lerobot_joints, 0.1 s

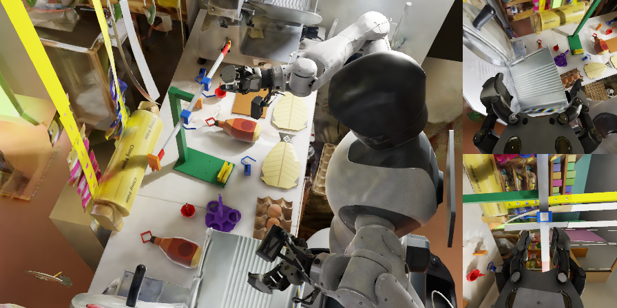R joints 50 -19 -29 -134 -73 3 38, 493 -166 361, 93 36 1, 0 -4 100, 45. L joints -12 34 -55 -130 -41 7 -77, 254 348 399, 78 -22 -58, -26 -97 2, 121. Camera 239 700 1335, 14 -53 -84, -97 -26 1
{"right_j1.pos": 50.2, "right_j2.pos": -19.2, "right_j3.pos": -29.2, "right_j4.pos": -133.5, "right_j5.pos": -73.1, "right_j6.pos": 2.8, "right_j7.pos": 38.4, "right_grip.pos": 37, "left_j1.pos": -12.5, "left_j2.pos": 34.0, "left_j3.pos": -54.6, "left_j4.pos": -130.0, "left_j5.pos": -41.1, "left_j6.pos": 6.7, "left_j7.pos": -76.5, "left_grip.pos": 100}

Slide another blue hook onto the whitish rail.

{"right_j1.pos": 47.3, "right_j2.pos": -16.3, "right_j3.pos": -31.5, "right_j4.pos": -135.7, "right_j5.pos": -73.9, "right_j6.pos": 8.0, "right_j7.pos": 41.7, "right_grip.pos": 38, "left_j1.pos": -12.5, "left_j2.pos": 34.0, "left_j3.pos": -54.6, "left_j4.pos": -130.0, "left_j5.pos": -41.1, "left_j6.pos": 6.7, "left_j7.pos": -76.5, "left_grip.pos": 100}
